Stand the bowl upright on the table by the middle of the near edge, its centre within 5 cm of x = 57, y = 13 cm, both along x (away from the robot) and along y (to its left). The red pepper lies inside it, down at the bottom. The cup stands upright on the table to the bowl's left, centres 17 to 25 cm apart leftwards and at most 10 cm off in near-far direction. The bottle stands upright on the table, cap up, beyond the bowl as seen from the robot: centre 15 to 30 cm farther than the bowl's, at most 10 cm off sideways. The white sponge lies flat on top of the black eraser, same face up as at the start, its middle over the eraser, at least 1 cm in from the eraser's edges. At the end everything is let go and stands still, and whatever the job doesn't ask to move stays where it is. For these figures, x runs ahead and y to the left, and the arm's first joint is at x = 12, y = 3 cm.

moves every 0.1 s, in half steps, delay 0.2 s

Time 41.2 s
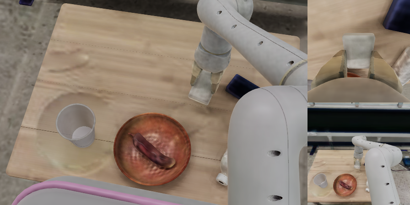C566 R536754375489597476591500459052e555644308

R547494503500454498490
R555494501500444500490
R561494500500438500490
R566494501500438498490e499486494
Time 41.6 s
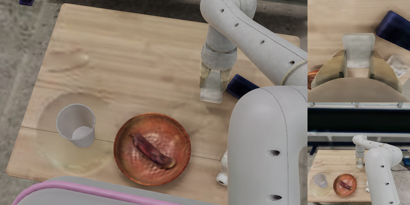C566 R543752375497597474599500487052e555644308

R566494501500438500490e498480492
R562494502502438498490
R562496502502438498490
R559498500500440500490
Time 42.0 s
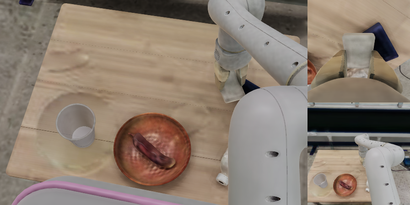C566 R556751375509596475594500533052e556643307

R557502501500442502490
R547510499500452500490
R540516498500460500490
R522528500500474502490
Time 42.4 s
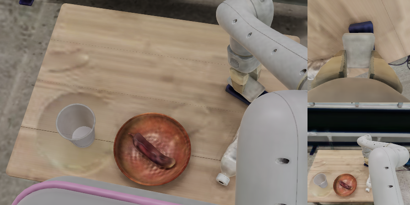C566 R568752375519596481571500570052e559640304

R512536498500488502490
R502536498
R498530498
R498516500
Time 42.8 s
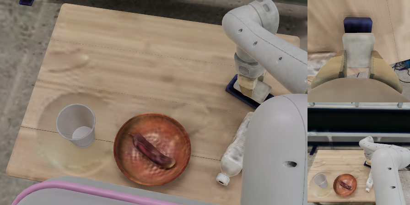C566 R573756375521597485559500580052e561641303

R498506500
hold
hold
hold
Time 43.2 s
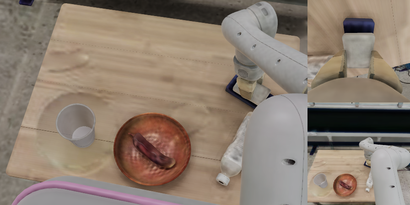C566 R573759375521597485559500581052e561643304

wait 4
R500500500500500500540
R500500500500500500540
R500500500500500500537
R500500500500500500518
hold
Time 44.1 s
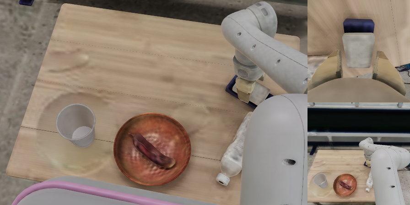C566 R573759375521597485559500581083e562643304

hold
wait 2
R500482500
R500462500
R496452491504508499500
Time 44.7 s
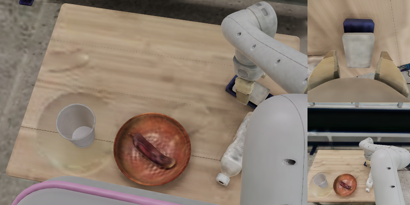C566 R573759375521597485559500581094e562642303

R494454481506516499500
R488460462510532500500
R483464448515546501500
R483468436515554501507
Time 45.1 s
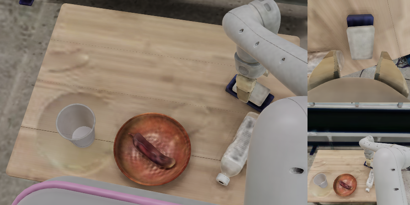C566 R572751373520597486567497575094e562636299

R484470432516558501507
R481476428515560503505
R481476426515560503500
R483480428513560503500
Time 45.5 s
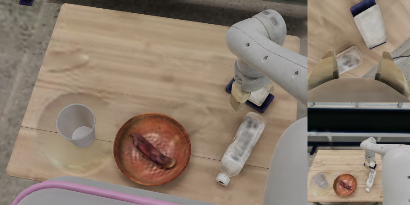C566 R567746358514599490593491536101e567625286

R481480426513560505500
R483484426511562506500
R483484426509562506500
R484490432509558506500
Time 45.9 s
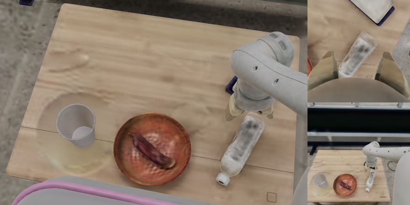C566 R563743346508600494600492495101e570617275

R485494436507552507500
R487502447505540505500
R492510459503532504500
R495522476502518502500
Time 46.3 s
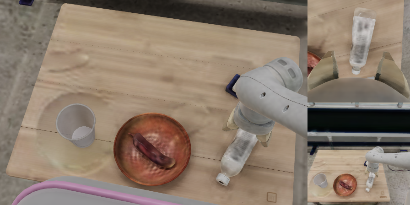C566 R560742333502600498590498456101e572611264

R498528490
R499520496
R500510498
R498502500
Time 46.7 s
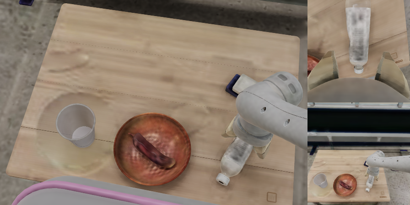C566 R559746329501600500584500446101e572610262

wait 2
R498516500
R498532500
R499558496
R501574496
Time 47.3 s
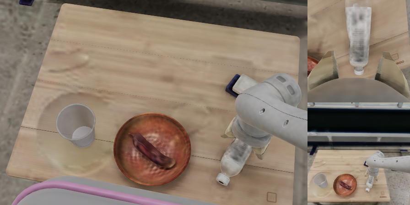C566 R559748329500600501584500446101e572612264

R503570493
R501558496
R502540498
R501530496
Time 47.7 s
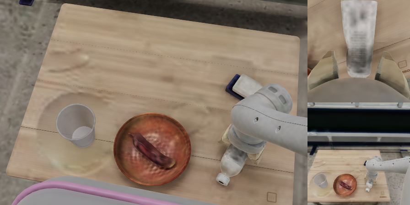C566 R559761329500600501584500446101e573617271

R504516497498500500460
R504508497498500500460
R502502500500500500460
R504500497500500500460
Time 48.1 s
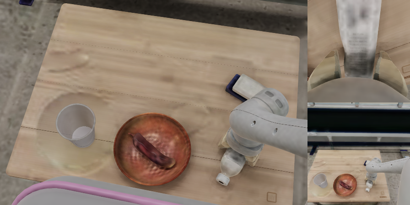C566 R558765329500600500584500446079e574620274

R504500497500500500460
R504500497500500500460
R502500498500500498460
R502480498
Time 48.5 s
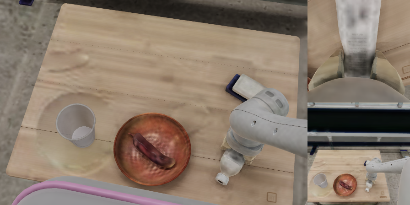C566 R558766329500600500584500446068e574620274

R502460500
R500432502
R501416504
R501428506
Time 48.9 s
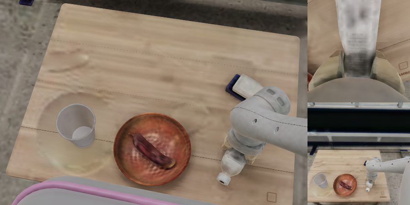C566 R559761328501600499585499447068e573617271

R501448506
R498474502
R498490502
hold
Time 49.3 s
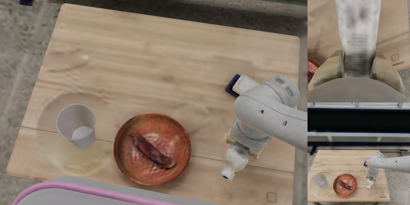C566 R559749328501600500584499446068e572612264

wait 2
R492496510504508507490
R483492518507514513490
R469488537511528524490
R457484550515538534490
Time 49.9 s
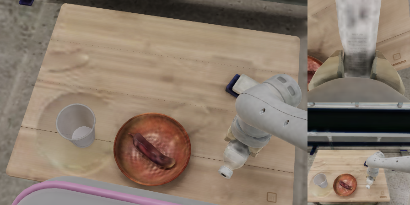C566 R558748330498600502583503444068e573611263

R451480559517544542490
R449480559514546546490
R449480561510546551490
R450480563509544553490
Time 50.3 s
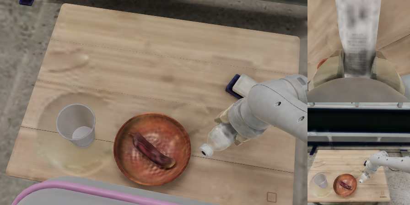C566 R547744340475595516561528426068e578615260

R450482563505544554490
R449482561501542557490
R447482560498536560490
R449484561496534560490
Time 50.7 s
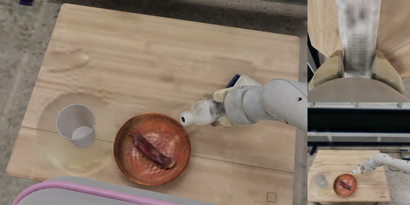C566 R536738354448579533520548415068e587625258

R448486564492532563490
R447486562491528565490
R447488562489524566490
R447490562487520566490
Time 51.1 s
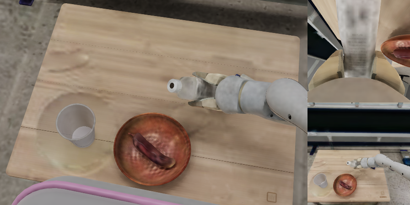C566 R524733367428553545479545413068e597644260

R445494560487516566490
R447498558487512564490
R453508548487506556490
R457514541489502547490
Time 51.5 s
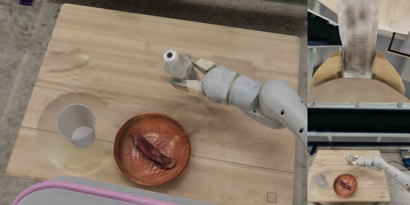C566 R513730379417521552452521415068e602669265

R469528527492500530490
R480538514495500517490
R491536506497500507490
R494528501
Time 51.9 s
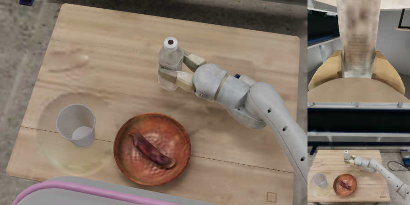C566 R507732386415501553447501415068e600689271

R496516501
R498510500
R498506500
R498504498
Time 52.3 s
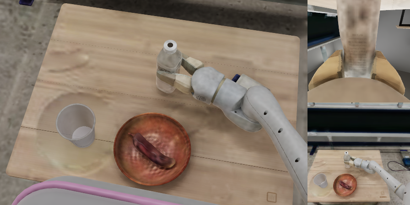C566 R507736387416500554446499416068e600694272

R498504498
R498504498
R498504498
R498504498
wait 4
R500500500500500500540
R500500500500500500540
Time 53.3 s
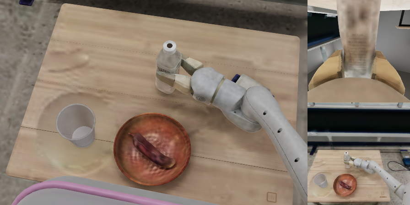C566 R506737387415500553447500415068e600694272

R500500500500500500535
R500500500500500500515
hold
hold
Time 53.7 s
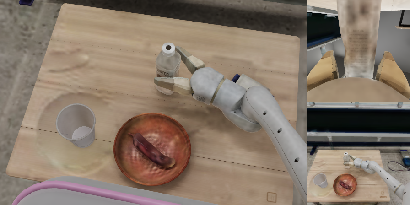C566 R506737387415500553447500415106e600694272

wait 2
R514494491
R529490482
R563476467
R585464454
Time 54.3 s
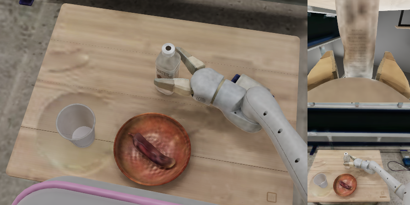C566 R507737385415500553447500415107e600693271

R587438456
R574416462
R549410478
R530418488
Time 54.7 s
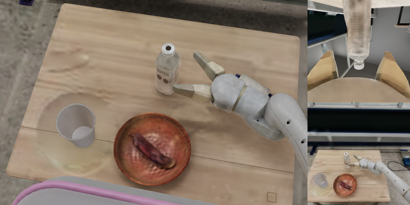C566 R520728377415500553447499415107e606686261

R515438493
R509454496
R506474499
R502486500
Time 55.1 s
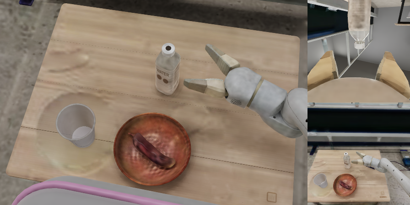C566 R525715375415501553447499415107e607676255

R502494500
R502494502
R502494502
R502494502
R502494502
R502494502
R502494502
R502494502
R502496500
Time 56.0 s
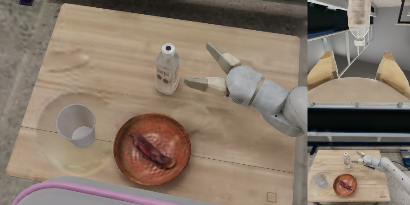C566 R525713374415501553447500415107e607675254

hold
hold
hold
hold
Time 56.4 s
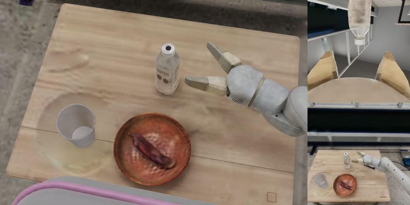C566 R525713375415500553447500415107e607675254

hold
hold
hold
hold
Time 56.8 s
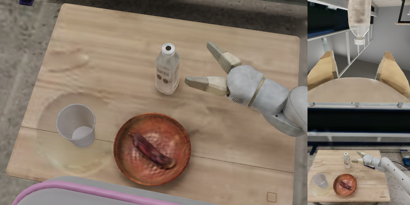C566 R525713374415500553447500415107e607675254

hold
hold
hold
hold
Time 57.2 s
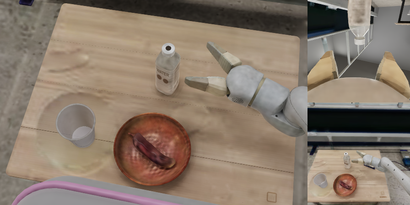C566 R525713374415500553447500415107e607675254

hold
hold
hold
hold
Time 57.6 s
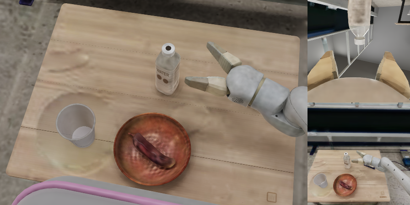C566 R525713374415500553447500415107e607675254

done
